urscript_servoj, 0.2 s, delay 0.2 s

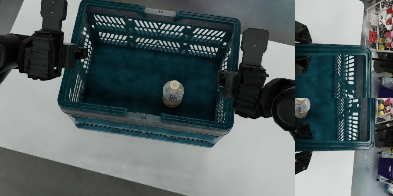R joints -63 -49 64 -95 -119 47 -58, 574 -202 303, 53 5 -85, 11 -99 1, 20. L joints -39 34 -25 -99 118 59 87, 548 222 300, 52 6 -85, 11 -99 0, 19. Camera 168 -75 1153, 32 8 -94, 25 -97 0
servoj([-1.0980, -0.8602, 1.1182, -1.6530, -2.0730, 0.8244, -1.0041]) # right
rq_move(202) # right
servoj([-0.6869, 0.5927, -0.4382, -1.7211, 2.0518, 1.0273, 1.5203]) # left
rq_move(203) # left

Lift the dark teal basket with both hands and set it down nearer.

servoj([-0.9796, -0.9574, 1.0755, -1.8523, -2.0812, 0.7403, -1.0605]) # right
rq_move(255) # right
servoj([-0.5740, 0.7262, -0.4857, -1.9297, 2.0874, 0.8774, 1.5088]) # left
rq_move(255) # left
